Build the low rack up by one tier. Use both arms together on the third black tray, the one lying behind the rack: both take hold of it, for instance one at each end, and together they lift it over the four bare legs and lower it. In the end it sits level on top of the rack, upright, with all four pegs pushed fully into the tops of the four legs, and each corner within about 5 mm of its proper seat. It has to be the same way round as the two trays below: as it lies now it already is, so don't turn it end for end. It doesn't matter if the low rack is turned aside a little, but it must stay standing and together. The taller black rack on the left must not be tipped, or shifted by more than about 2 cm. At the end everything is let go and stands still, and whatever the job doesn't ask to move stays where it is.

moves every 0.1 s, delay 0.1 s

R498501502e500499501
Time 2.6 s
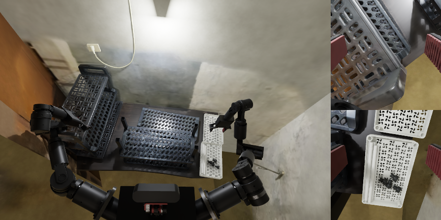C558 R602796387498600504600502500087e629766339 L383734372502595531572520434087e339713353

R493504508500500501500e499498502
R485508515e498496504
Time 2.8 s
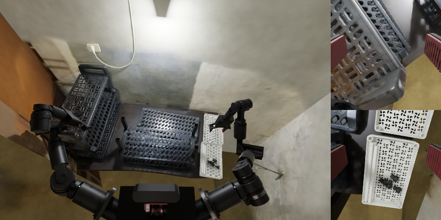C558 R600797388498600504600502501087e629766340 L383734372502595531572520434087e339713353

R477513520499499502500e497493506
R470518523499498502500e497491508
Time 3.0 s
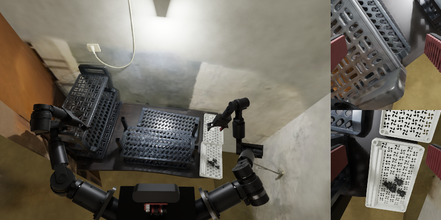C558 R595800392496600503600504502087e628764341 L383734372502595531572520434087e339713353

R467523525499499502500e497490509
R465528525499500502500e497488510
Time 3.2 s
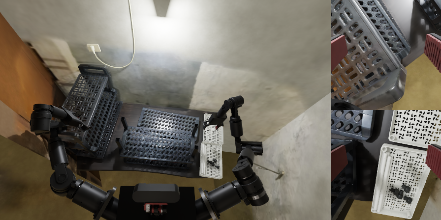C558 R588805398494600503600506503087e627763342 L383734372502595531572520434087e339713353

R466534524498502501500e497486510
R470538522498503500500e498485511
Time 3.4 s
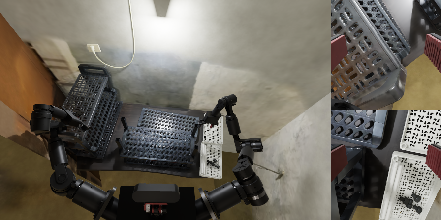C558 R580812403492600501600508502087e627760345 L383734372502595531572520434087e339713353

R478541520498504499500e499485510
R486544520499506498500e500484510
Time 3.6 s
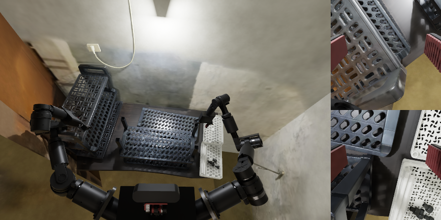C558 R574820407492600500600508499087e626757347 L383734372502595531572520434087e339713353

R495544520500508497500e501484509
R505541519501508496500e501484508
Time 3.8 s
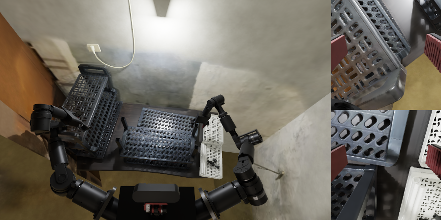C558 R572830411494600500600506494087e626753349 L383734372502595531572520434087e339713353

R512537518501508496500e502485507
R517532518502508496500e502487506
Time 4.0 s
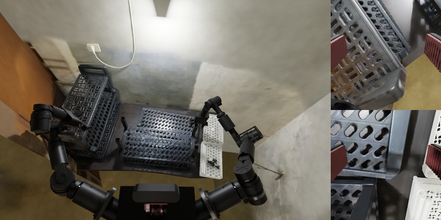C558 R573838415496600501599504488087e627750350 L383734372502595531572520434087e339713353

R519526516503507496500e502489505
R517518513502506496500e501492503
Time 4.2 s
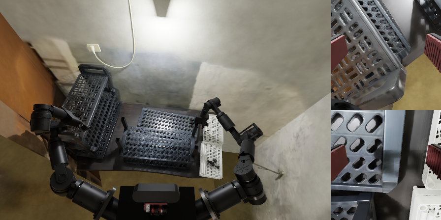C558 R577844418499600503599502483087e627748351 L383734372502595531572520434087e339713353

R512510508501504498500e500495502
R505503504e501498500
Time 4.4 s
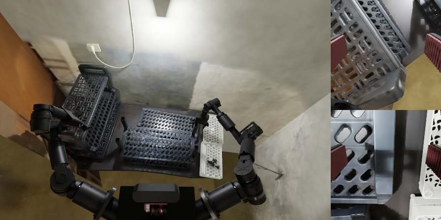C558 R579846420500600504598500481087e627747352 L383734372502595531572520434087e339713353

R502500501
R502500501
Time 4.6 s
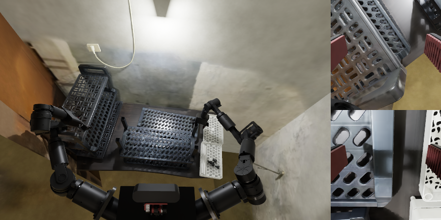C558 R579846420500600504598501480087e627747352 L383734372502595531572520434087e339713353

R502500501
R502499501
R501500500
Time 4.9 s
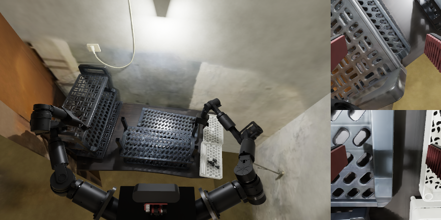C558 R579846420500600504598501480087e627747352 L383734372502595531572520434087e339713353

hold
L502500500e501499500
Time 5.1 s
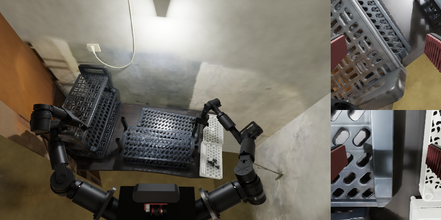C558 R579846420500600504598500480087e627747352 L383734372502595531572520434087e339713353

L507500500499501500500e502497502
L515501501e504494503
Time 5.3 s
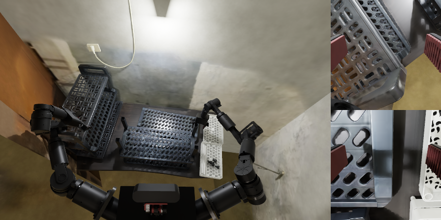C558 R579846420500600504598500480087e627747352 L384734372502595530572519434087e339712353

L522502501498502500500e507491505
L528503501496503500500e509488506
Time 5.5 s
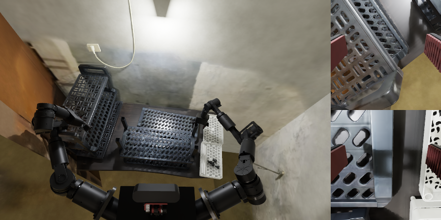C558 R579846420500600504598500480087e627747352 L388734373503596529571518432087e341711354

L534504500496502500500e511485507
L538505500496501500500e514482508
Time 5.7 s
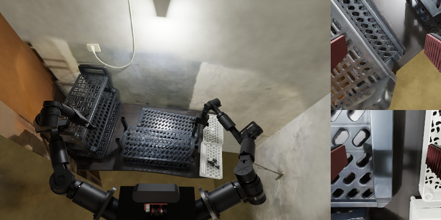C558 R579846420500600504598500480087e627747352 L395735373503597526570516431087e343708355

L541506500495501500500e515480507
L543507499494501501500e517477507
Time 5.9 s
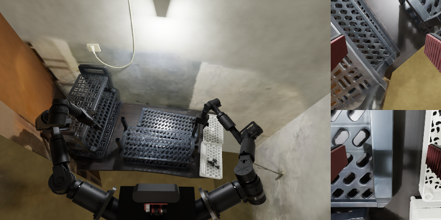C558 R579846420500600504598500480087e627747352 L404737372504597522570513430087e346704357

L544509499494500501500e518475506
L544510500495498500500e519474505
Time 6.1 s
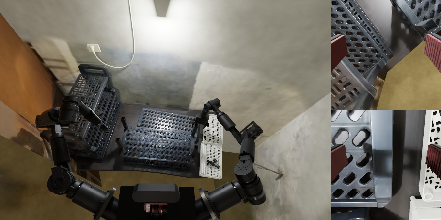C558 R579846420500600504598500480087e627747352 L413739372503598518570511429087e349699358

L543511501495496500500e519473504
L542513503496494501500e520470503
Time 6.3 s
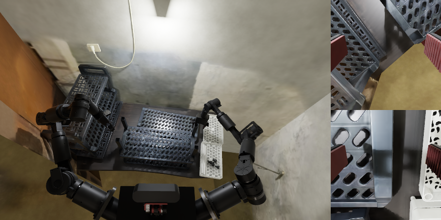C558 R579846420500600504598500480087e627747352 L422741372503599514572508431087e353693359

L540514506496493500500e521469501
L536513509497492500500e519471499
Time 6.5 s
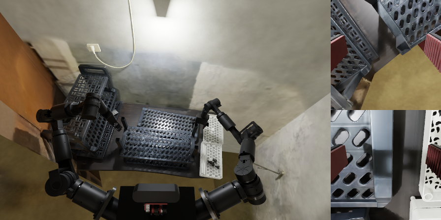C558 R579846420500600504598500480087e627747352 L431744373502599511575506434087e358687359

L532513513498490500500e520470498
L529513517499489499500e519470496
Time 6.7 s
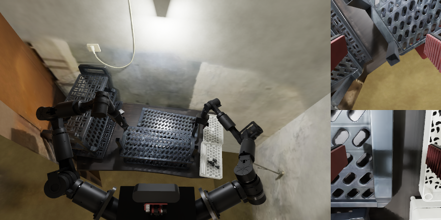C558 R579846420500600504598500480087e627747352 L438747375501600509580504440087e361681359

L525512522501488499500e518472494
L521510526502487499500e518473493
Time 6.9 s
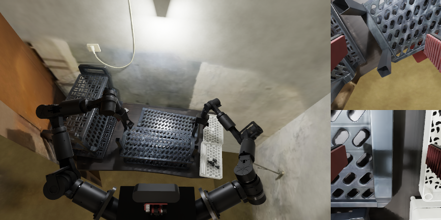C558 R579846420500600504598500480087e627747352 L443750380502600509585503447087e365675358

L517507529502487498500e516475492
L513505531503488498500e514477492
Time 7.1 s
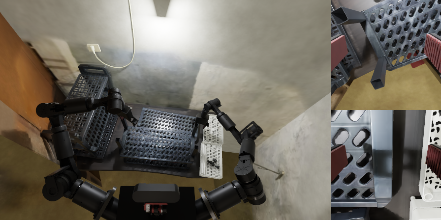C558 R579846420500600504598500480087e627747352 L447752385502599511590503456087e369670356

L509503532504488498500e513479491
L506501533504488497500e511480491
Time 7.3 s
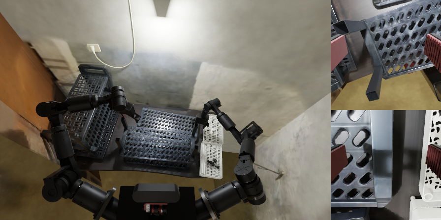C558 R579846420500600504598500480087e627747352 L449753392503599513593502464087e371666354

L504499531505490497500e509483492
L501497528505491498500e508486493
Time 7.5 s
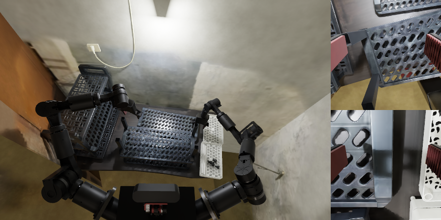C558 R579846420500600504598500480087e627747352 L450753399504598517596501472087e373662353

L500497523503493499500e507489494
L499497517502495499500e506492496
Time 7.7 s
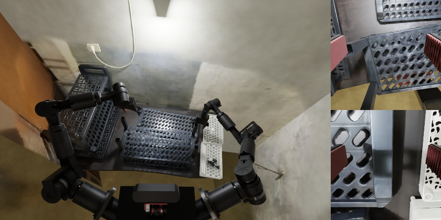C558 R579846420500600504598500480087e627747352 L450752403504598519597501477087e375660351

L499498510502497499500e502495497
L500499504e500498499
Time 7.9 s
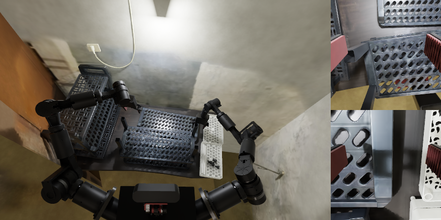C558 R579846420500600504598500480087e627747352 L450752406504598521598500479087e375659351

hold
hold
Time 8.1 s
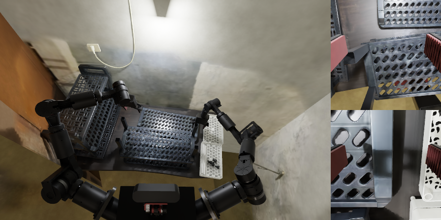C558 R579846420500600504598500480087e627747352 L450752406504598521598500479087e376659351

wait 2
L502507502499500500500e504502503
L507527509496499499500e514509509
L511555518493498499500e527518517
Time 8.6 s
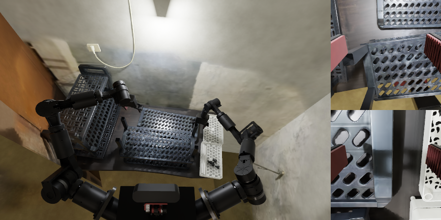C558 R579846420500600504598500480087e627747352 L452756408505598519598499480087e378660352

L512581527491497499500e538530524
L509598534493496499500e544542526
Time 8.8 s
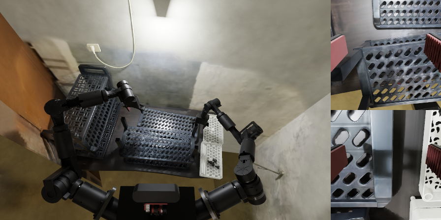C558 R579846420500600504598500480087e627747352 L455771413506599513598496481087e385666357

L502612540496496500500e547553526
L495615542500498501500e546561521
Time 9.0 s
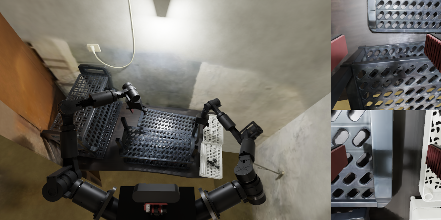C558 R579846420500600504598500480087e627747352 L456793422507599511598495483087e395676362

L489614541503499502500e544567516
L486604536505501502500e538566509
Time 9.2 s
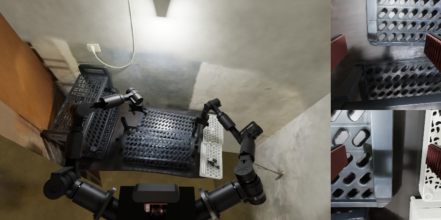C558 R579846420500600504598500480087e627747352 L455817432506599513599496484087e404689365

L487584528506502502500e529559503
L489564520506502502500e521547499
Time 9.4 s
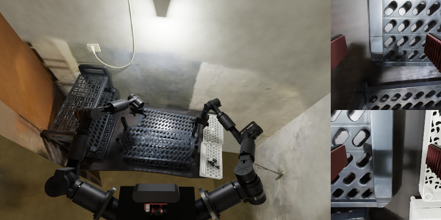C558 R579846420500600504598500480087e627747352 L452835438505598517598498482087e410701366

L494538510504502502500e512529498
L498515503e505511499
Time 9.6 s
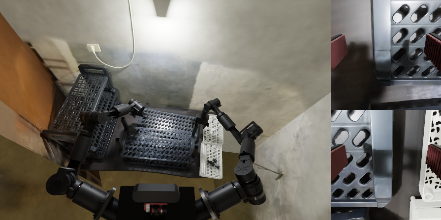C558 R579846420500600504598500480087e627747352 L450844440504598520598500480087e413708366

L500504500
hold
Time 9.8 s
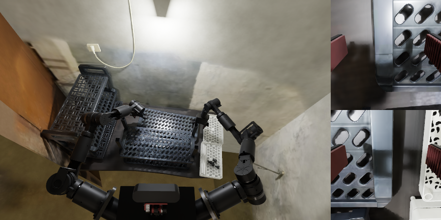C558 R579846420500600504598500480087e627747352 L450844441504598521598500480087e414709366

hold
hold
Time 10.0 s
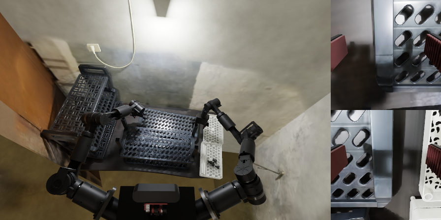C558 R579846420500600504598500480087e627747352 L450844441504598521598500480087e414709366

hold
R499500502500500500465 L499503499500500500465
R498500503500500500465 L498506498500500500465
R499500502500500500474 L499505498500500500473
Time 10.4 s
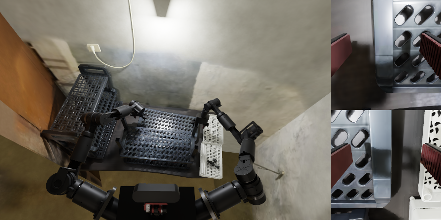C558 R580846420501600504598500479059e627747352 L451845441504598521598500480060e414709366

R498500501500499500494 L499505498500501500493
R499500502500499500506 L499506499500501500506
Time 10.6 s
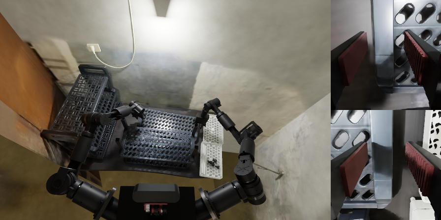C558 R579846420501600504598500480049e626747352 L450846441504598521598500480049e413710366

R498500502 L499507498
R499501501 L499507498
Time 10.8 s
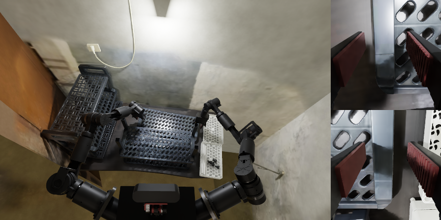C558 R579846421501600504598500480050e626747352 L450847440504598521598500479050e413711366

R498501501 L499506499
L499504499
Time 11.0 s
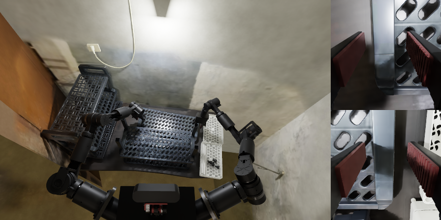C558 R579846421501600504598500480050e625747352 L450849440504598521598500479050e413711365

R499502500 L500503499
R500503500 L500504500
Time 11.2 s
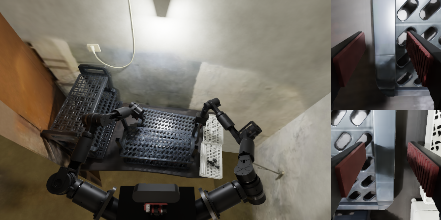C558 R579846421501600504598500480050e625747352 L450849440504598521598500479050e413712365

R500504500 L500504500
R500504500 L500504500
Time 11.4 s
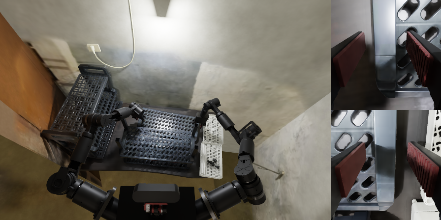C558 R579847422501600505598500480050e625747352 L450850440504598521598500479050e414713365

R500503500 L500503500
R500503500 L500503499
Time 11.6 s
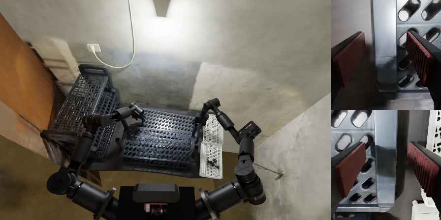C558 R579847422500600505598501480050e625747352 L449851440504598521598500479050e414714365

R499503500 L500503499
R499502500 L500503499
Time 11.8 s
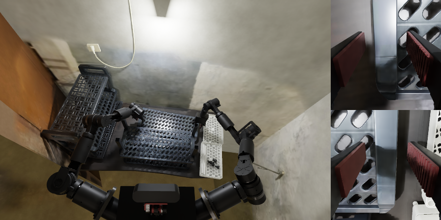C558 R578848422500600505598501480050e624747352 L449851440504598521598501479050e414714365

R500502500 L500502500
R500502499 L500502500
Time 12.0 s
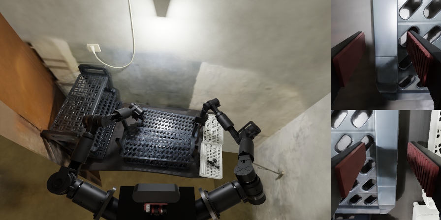C558 R578848422500600505598501480050e624747352 L449852440504598521598501479050e414715365

R500502499 L500503500
R500503500 L500503499
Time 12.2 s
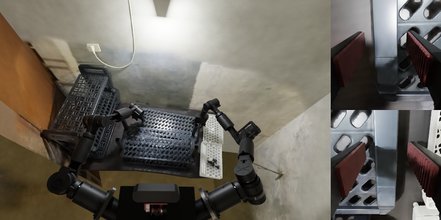C558 R579849422500600505598501480050e624748352 L449852440504598521598500479050e414715365

R499503500 L500502499
R499503500 L500502500
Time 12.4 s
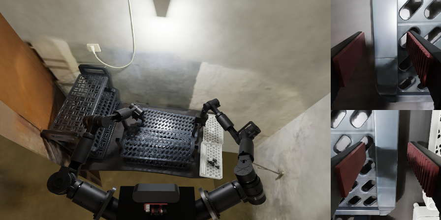C558 R578849422500600505598501480050e624748352 L449852440504598521598500479050e414716365

R500503500 L501503500
R500502500 L500503500
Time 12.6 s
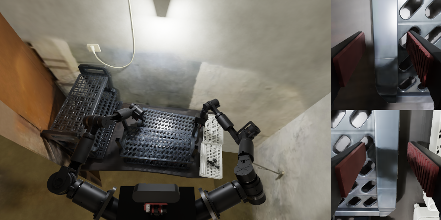C558 R578850422500600505598501480050e624748352 L450853440504598521598500479050e414716365

hold
hold
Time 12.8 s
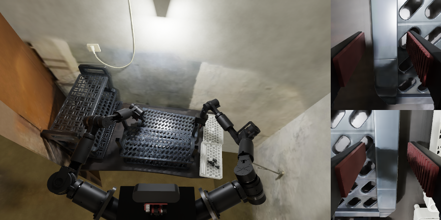C558 R578850422500600505598501480050e624748352 L449853440504598521598500479050e414717365

hold
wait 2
R500501500500500500460
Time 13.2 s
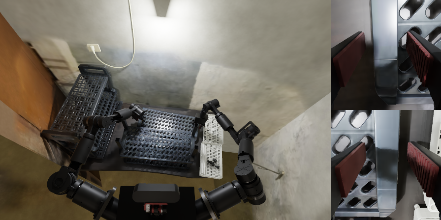C558 R578850422500600505598501480050e624748352 L449853440504598521598500479050e414717365

R500501500500500500460
R500500500500500500461
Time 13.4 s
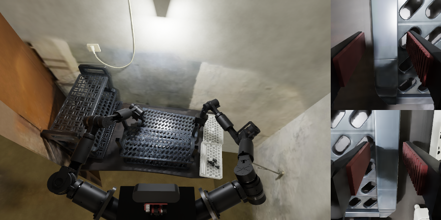C558 R578850422500600505598501480028e624748352 L449853440504598521598500479050e414717365

R500500500500500500473
R500500500500500500473
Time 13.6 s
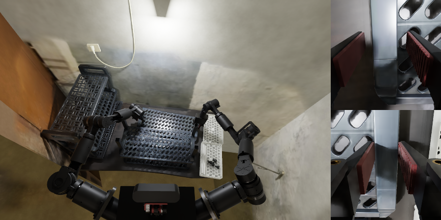C558 R578850422500600505598501480028e624748352 L449853440504598521598500479050e414717365

R500500500500500500473
L500500500500499500495
L500500500500500500495
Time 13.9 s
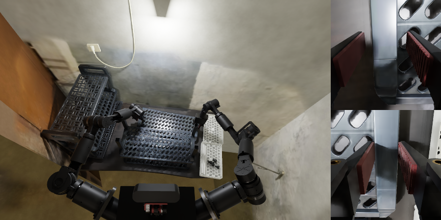C558 R578850422500600505598501480028e624748352 L450854440504598521598500479050e414717365

L500500500500500500492
L500500500500499500492
